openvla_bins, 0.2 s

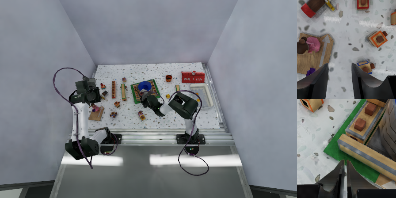R -64 15 1022, -68 -38 62, 68 -65 35, 2. L -362 -2 875, -7 -16 98, 99 -14 4, 28. Camera 932, -5 -51 -86

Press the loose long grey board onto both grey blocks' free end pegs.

129 128 129 128 128 129 7 128 128 128 128 128 128 85
